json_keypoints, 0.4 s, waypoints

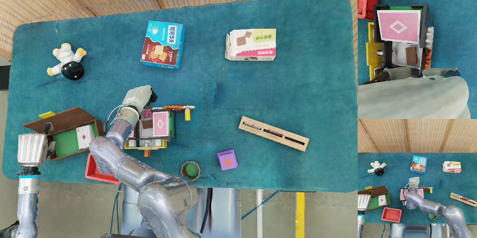R 459 31 112, -29 14 -95, 95 13 -28, 17, tips -4 98 109, -20 125 138, -25 92 89, -46 87 89, -60 89 72. L 359 346 158, 36 -24 -90, 91 -13 39, 40, tips 27 92 117, 48 135 134, 43 85 81, 56 87 66, 71 88 55. Camera 342 -253 906, 10 19 -98, 1 -98 -19
{"right": {"points": [493.9, 13.7, 225.0, 440.9, 28.3, 116.8, 476.2, 33.0, 106.5], "thumb": [-4.4, 97.6, 109.5], "index": [-19.6, 124.7, 137.9], "middle": [-25.0, 91.5, 89.1], "ring": [-45.8, 87.1, 88.7], "little": [-59.6, 88.8, 71.6]}, "left": {"points": [315.8, 374.4, 266.8, 385.9, 342.2, 170.1, 331.4, 350.1, 146.5], "thumb": [27.0, 92.2, 116.9], "index": [48.3, 134.9, 134.2], "middle": [43.3, 85.2, 81.3], "ring": [55.8, 87.1, 66.1], "little": [71.4, 87.6, 55.4]}}

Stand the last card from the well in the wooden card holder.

{"right": {"points": [493.5, 20.2, 216.1, 442.2, 34.4, 107.1, 475.6, 39.1, 97.6], "thumb": [-4.3, 97.6, 109.4]}, "left": {"points": [315.8, 374.2, 266.7, 385.3, 342.2, 169.7, 332.1, 350.0, 146.6], "thumb": [27.3, 91.8, 117.7], "index": [48.3, 135.3, 134.3]}}
